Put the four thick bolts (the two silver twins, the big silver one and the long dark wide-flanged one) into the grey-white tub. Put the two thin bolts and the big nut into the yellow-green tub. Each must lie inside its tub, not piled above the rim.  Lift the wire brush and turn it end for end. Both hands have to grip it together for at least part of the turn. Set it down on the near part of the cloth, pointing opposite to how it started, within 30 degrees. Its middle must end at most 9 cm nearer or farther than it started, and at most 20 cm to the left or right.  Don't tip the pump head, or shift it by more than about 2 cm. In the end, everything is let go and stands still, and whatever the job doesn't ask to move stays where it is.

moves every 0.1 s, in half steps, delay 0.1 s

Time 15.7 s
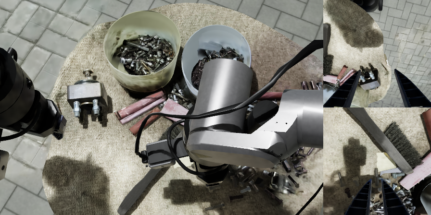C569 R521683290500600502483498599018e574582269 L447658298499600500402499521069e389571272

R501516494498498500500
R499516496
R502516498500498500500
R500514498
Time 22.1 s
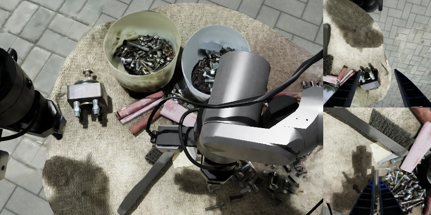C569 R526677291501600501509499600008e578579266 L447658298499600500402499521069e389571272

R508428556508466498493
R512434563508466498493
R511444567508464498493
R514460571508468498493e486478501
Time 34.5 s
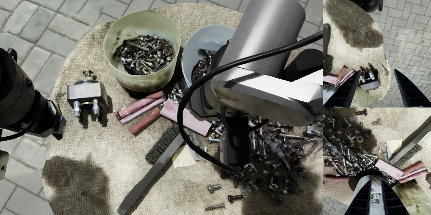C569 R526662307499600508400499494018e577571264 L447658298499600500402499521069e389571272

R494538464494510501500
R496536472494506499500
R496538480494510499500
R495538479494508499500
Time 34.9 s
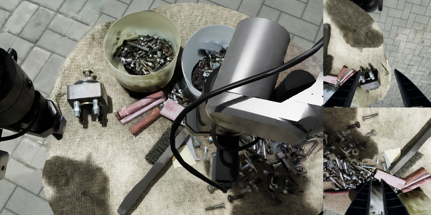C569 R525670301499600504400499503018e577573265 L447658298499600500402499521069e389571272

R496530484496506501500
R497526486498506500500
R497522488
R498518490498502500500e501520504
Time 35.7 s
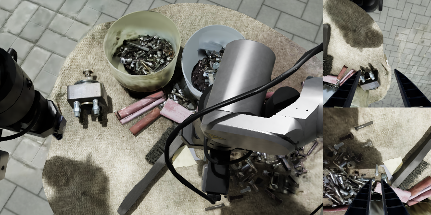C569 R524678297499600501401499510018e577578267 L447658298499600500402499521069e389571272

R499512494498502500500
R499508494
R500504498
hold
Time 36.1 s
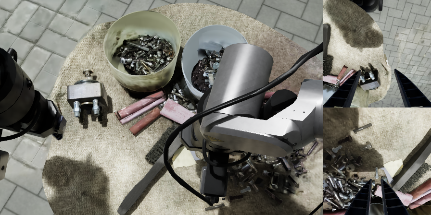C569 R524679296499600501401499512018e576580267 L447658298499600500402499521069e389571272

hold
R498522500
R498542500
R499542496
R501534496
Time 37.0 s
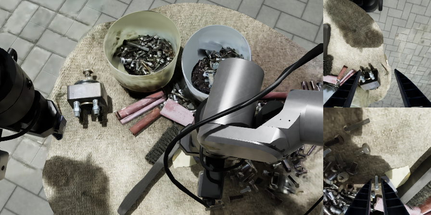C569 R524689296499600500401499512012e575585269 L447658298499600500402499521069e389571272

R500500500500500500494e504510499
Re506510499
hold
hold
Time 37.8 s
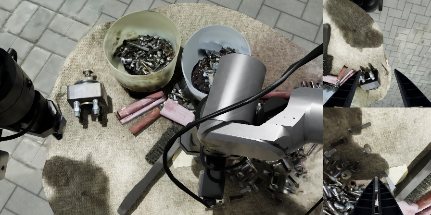C569 R524685295499600500401499512004e576584268 L447658298499600500402499521069e389571272

R499470504
R499490504
hold
hold
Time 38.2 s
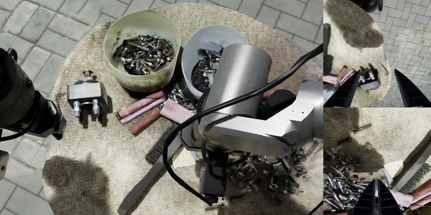C569 R524680296499600500401499512004e576581267 L447658298499600500402499521069e389571272

R488478521502498502496
R476456540506494501496
R463436564511490502496
R457428571511488502496
R454424578511488502496
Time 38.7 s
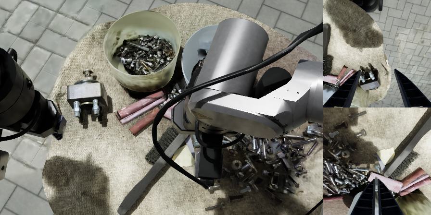C569 R519671305498600504400498506004e572578269 L447658298499600500402499521069e389571272

R454426576511488504496
R456442569511490504496
R463460562509492502496
R468472550506494501496
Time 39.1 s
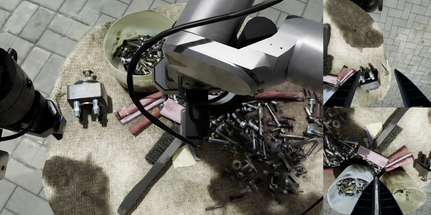C569 R511658319496599511400496497004e564574271 L447658298499600500402499521069e389571272

R467480555506494501496
R462486560507492503496
R474492539504496501496e462496504
R475498536504496501496e462500504
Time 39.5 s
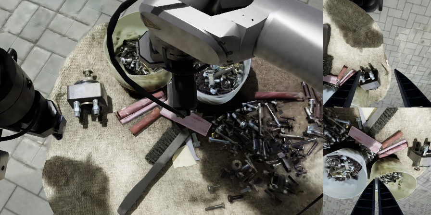C569 R505654330495599515400496491004e555575273 L447658298499600500402499521069e389571272

R472502549508494500496
R469514552509494502496
R470526550507492503496
R476542540506492501496
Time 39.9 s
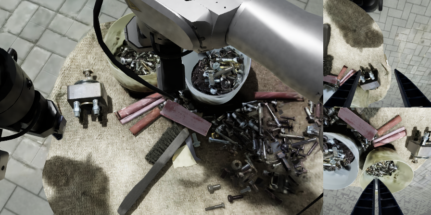C569 R499655339493598520401496485004e546578274 L447658298499600500402499521069e389571272

R480550531506494501496
R487558517504494501496
R492562512504494501496
R495562507504494501496
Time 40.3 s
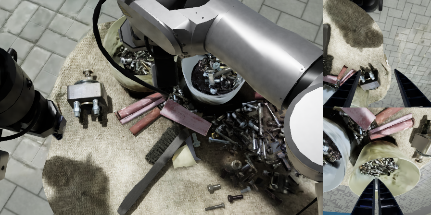C569 R495666346491596525402496479004e540586275 L447658298499600500402499521069e389571272

R495558505504494501496
R498536500500496500532
R497514497498498500532
R498502498500502500523
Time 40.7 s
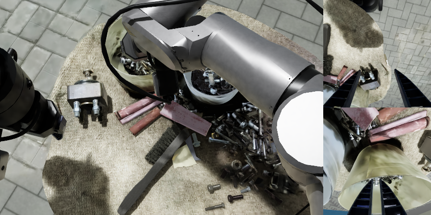C569 R495673347490596526403496476021e540590275 L447658298499600500402499521069e389571272

R498502498500502500505
hold
hold
hold
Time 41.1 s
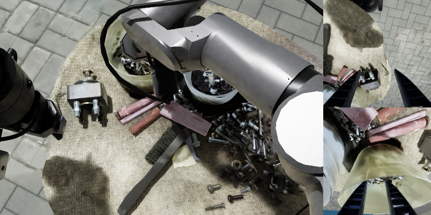C569 R495674347490596526403496477035e540590275 L447658298499600500402499521069e389571272

R502470491
R506440482
R507424484
R505428485
R502458491e520484498
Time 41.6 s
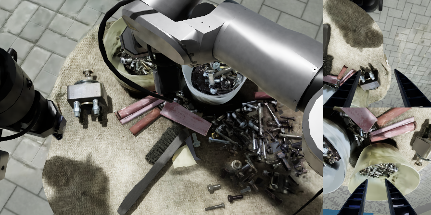C569 R496661343490596526403496477035e545583275 L447658298499600500402499521069e389571272

R502484498e510502500
R497502497
hold
hold
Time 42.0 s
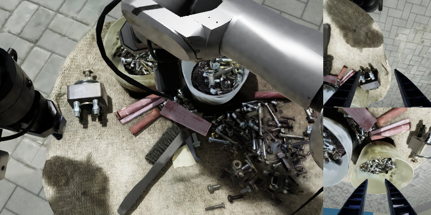C569 R496659343490596526403496477035e547581275 L447658298499600500402499521069e389571272

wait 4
R506494488500514500500
R512486479500530500500
R518482471500534498500
R521486467500534498500
R524490460500532498500
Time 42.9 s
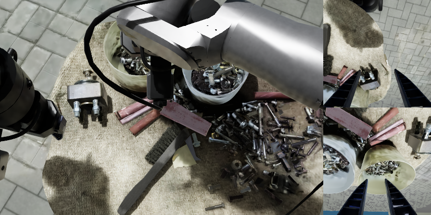C569 R499657338495596527400495499035e549578274 L447658298499600500402499521069e389571272

R527492457500530498500
R526496459500532498500
R522500462500534498500
R521506465502534498500
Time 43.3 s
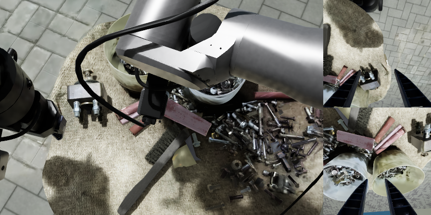C569 R503657329503597526403496525035e552574273 L447658298499600500402499521069e389571272

R521508467502534498500
R521514465500534498500
R521518467500536498500
R521522467498536498500
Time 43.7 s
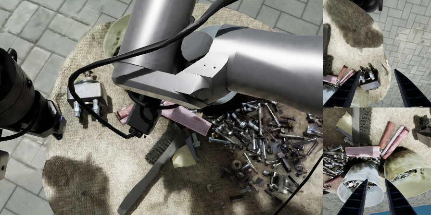C569 R508659322510596524414497550035e552572272 L447658298499600500402499521069e389571272

R519526465498534498500
R519532465500534498500
R519536465498534498500
R517536467498534498500
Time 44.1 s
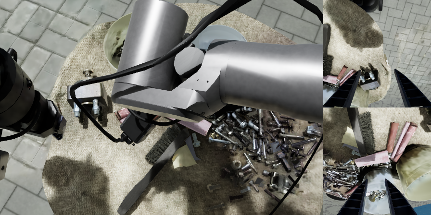C569 R511665315517597520430497572035e551573273 L447658298499600500402499521069e389571272

R517536467498536498500e488504501
R517536465498536498500e488504501
R517530474500532498500
R508520482500520500500
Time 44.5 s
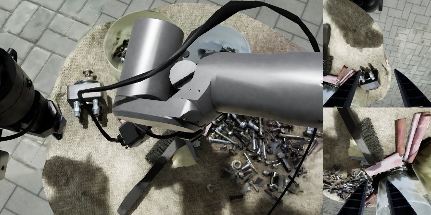C569 R515672309522597514452498588035e550575273 L447658298499600500402499521069e389571272

R509518484500516500500
R509518484500518500500
R509518484498516498500
R505514485498512498500
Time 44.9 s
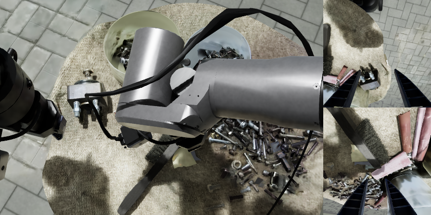C569 R516675306524597511465498593035e550576274 L447658298499600500402499521069e389571272

R504508491500508500500
R505508493500508500500
R505510493498510500500
R506510490498510500500
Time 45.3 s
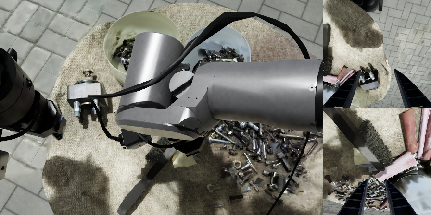C569 R517677304525597509471499596035e549578274 L447658298499600500402499521069e389571272

R506510490500510500500
R505508493500506500500
R502504498
hold
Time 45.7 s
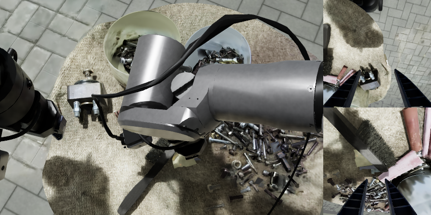C569 R518679303525597507476499597035e549579274 L447658298499600500402499521069e389571272

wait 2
R500516500
R500530500
R502532498
R502518498
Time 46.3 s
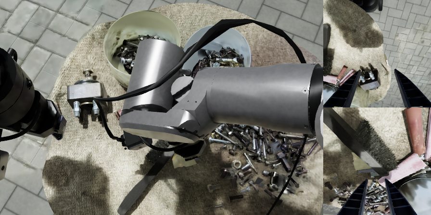C569 R518682303525597507476499597035e549580274 L447658298499600500402499521069e389571272

R502514500
R500514502
R500516500
R500512500
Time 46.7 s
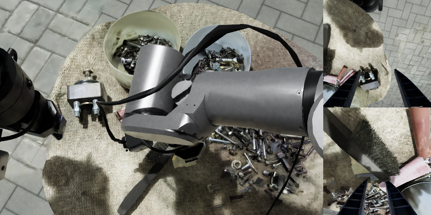C569 R518686303525597507476499597035e548583275 L447658298499600500402499521069e389571272

R500512498
R500512500
R500514500
R500508500
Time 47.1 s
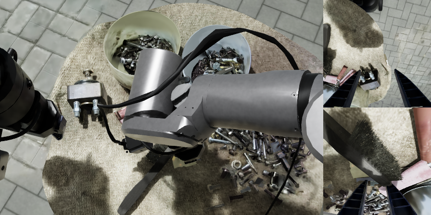C569 R518688303525597507476499597035e548584275 L447658298499600500402499521069e389571272

hold
hold
hold
hold
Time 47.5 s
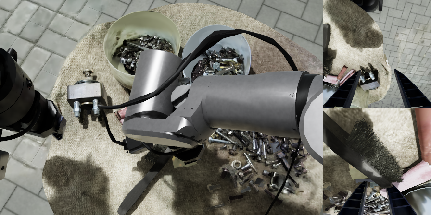C569 R518689303525597507476499597035e548585275 L447658298499600500402499521069e389571272

R500502500500500498465
R500502500500500498465
R500480500500500500472
R500458500500500500472
